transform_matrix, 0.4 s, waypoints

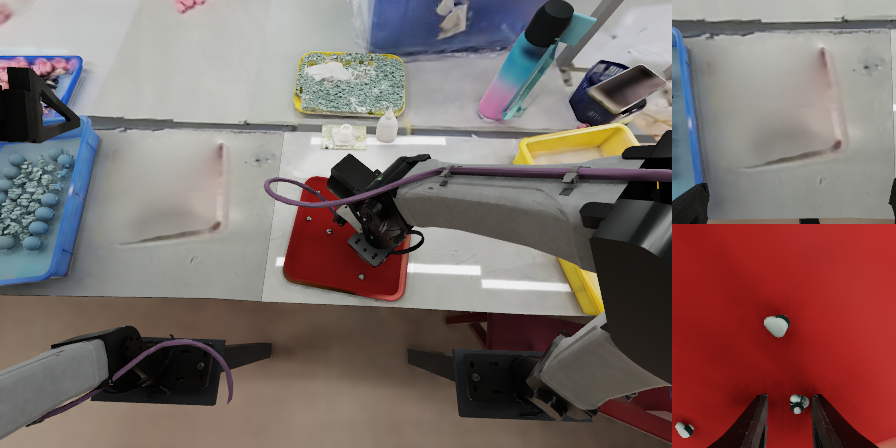R 220 -69 15, -1 0 -100, 74 -67 0, 23. L 273 361 315, 47 3 -88, 1 -100 -2, 90. Camera 54 -5 577, 36 3 -93, 3 -100 -1
right matrix: 0.672 0.740 -0.006 0.220 0.740 -0.672 -0.005 -0.069 -0.008 -0.001 -1.000 0.015; gripper: 0.023
left matrix: 0.881 0.008 0.474 0.273 -0.005 -1.000 0.026 0.361 0.474 -0.025 -0.880 0.315; gripper: 0.090

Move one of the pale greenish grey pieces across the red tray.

right matrix: 0.679 0.734 -0.005 0.222 0.734 -0.679 0.004 -0.070 -0.001 -0.006 -1.000 0.015; gripper: 0.004
